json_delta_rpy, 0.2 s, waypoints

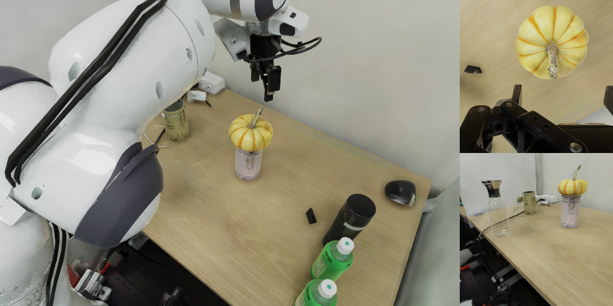R 643 -102 349, 3 -3 -100, 62 79 -1, 87. Camera 102 -364 779, 55 37 -75, 56 -83 0

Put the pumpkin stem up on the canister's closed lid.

{"arm": {"position": {"x": -6.0, "y": 6.4, "z": 23.5}, "rotation": {"roll": 1.8, "pitch": 1.1, "yaw": 1.6}, "grip": 1.00}}
